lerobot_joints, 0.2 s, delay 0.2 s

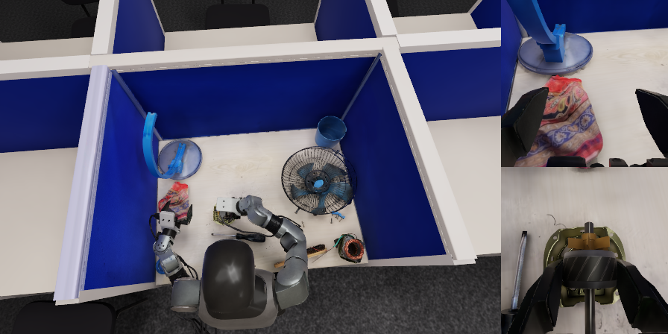R joints -60 -18 43 1 4 55 53, 269 56 57, 4 62 -78, 99 -10 -2, 44. L joints -4 6 32 -29 0 35 -44, 290 223 96, 93 -22 -29, -22 -97 3, 82. Camera 55 -37 1101, 35 -1 -94, -4 -100 0
{"right_j1.pos": -59.6, "right_j2.pos": -18.2, "right_j3.pos": 42.8, "right_j4.pos": 0.5, "right_j5.pos": 4.5, "right_j6.pos": 54.7, "right_j7.pos": 53.5, "right_grip.pos": 54, "left_j1.pos": -4.3, "left_j2.pos": 6.4, "left_j3.pos": 32.3, "left_j4.pos": -29.0, "left_j5.pos": -0.3, "left_j6.pos": 35.3, "left_j7.pos": -44.1, "left_grip.pos": 100}

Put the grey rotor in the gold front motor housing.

{"right_j1.pos": -59.8, "right_j2.pos": -17.9, "right_j3.pos": 42.2, "right_j4.pos": 0.2, "right_j5.pos": 4.6, "right_j6.pos": 53.8, "right_j7.pos": 53.4, "right_grip.pos": 0, "left_j1.pos": -4.3, "left_j2.pos": 6.4, "left_j3.pos": 32.3, "left_j4.pos": -29.0, "left_j5.pos": -0.3, "left_j6.pos": 35.3, "left_j7.pos": -44.1, "left_grip.pos": 100}
